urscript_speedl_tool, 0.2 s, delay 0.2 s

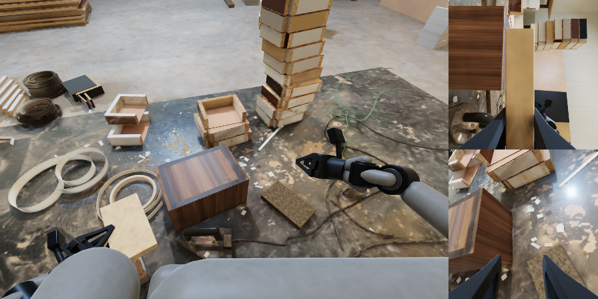R 240 524 445, -56 51 65, 82 49 31, 38. L -290 548 238, 55 4 84, 3 -100 3, 22. Base. Camera 740, 0 72 69, 100 1 0

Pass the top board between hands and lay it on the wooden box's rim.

speedl(in_tool([-0.023, 0.056, 0.013, 0.05, -0.22, -0.39]), a=5) # right
rq_move(199) # right
speedl(in_tool([0.029, -0.090, -0.083, 0.10, -0.05, 0.01]), a=5) # left
rq_move(255) # left
set_base([0.000, 0.000, 0.00])
